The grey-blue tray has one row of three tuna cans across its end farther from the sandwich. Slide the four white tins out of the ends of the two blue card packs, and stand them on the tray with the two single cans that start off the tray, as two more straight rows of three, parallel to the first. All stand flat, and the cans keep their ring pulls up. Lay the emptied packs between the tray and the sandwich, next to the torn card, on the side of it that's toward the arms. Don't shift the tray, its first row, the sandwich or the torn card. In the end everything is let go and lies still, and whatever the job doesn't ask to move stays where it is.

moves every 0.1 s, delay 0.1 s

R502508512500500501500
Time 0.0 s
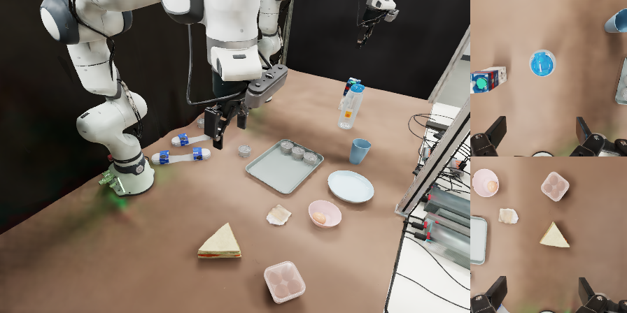C539 R494584369497600505443502418088e401532437 L651591573492600501440496420087e564535645

R503516525499500502500
R504520532499500503500
R505523539
R502523541498501502500
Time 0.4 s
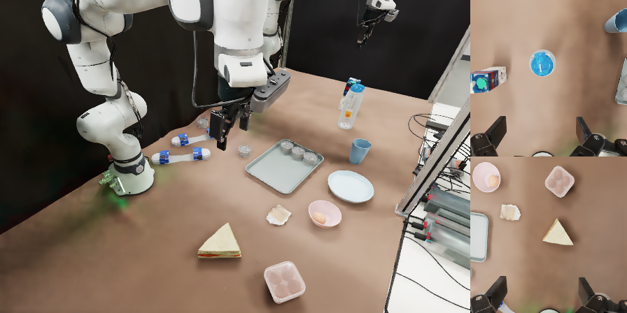C539 R496589375494600506444502417088e402532437 L651591573492600501440496420087e564535645

R498519538
R496519538498501501500
R495520539499501501500
R495519537
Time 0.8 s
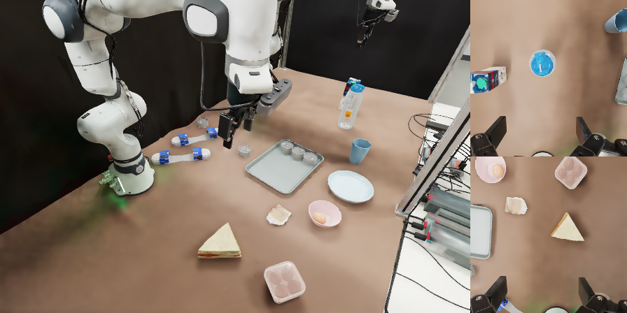C539 R498597386491599507444501417088e400532440 L651591573492600501440496420087e564535645

R497520539499502500500
R498521540500502500500
R499519539
R500519541500502499500
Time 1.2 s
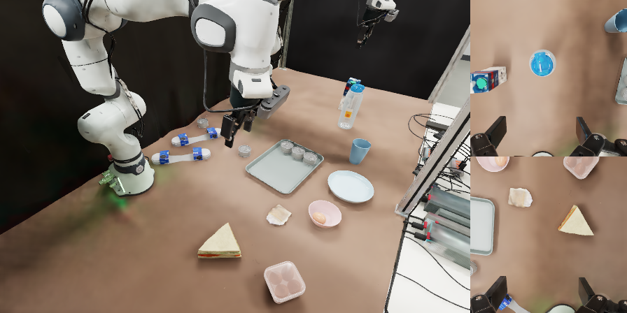C539 R499605398487599507444499417088e398532442 L651591573492600501440496420087e564535645

R500520543501502499500
R500518541
R500519542501502499500
R500520542502502499500
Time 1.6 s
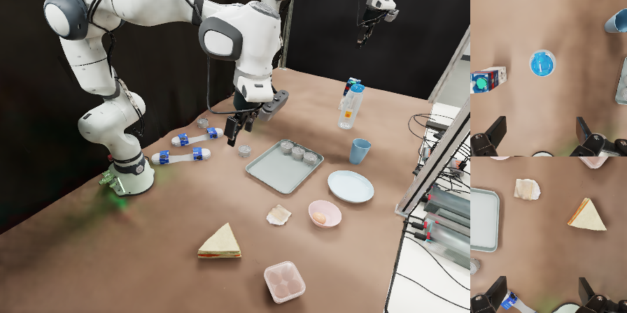C539 R500611407486599508444498417088e398531444 L651591573492600501440496420087e564535645

R500518540
R500519541502502499500
R501520541
R501519539501502499500
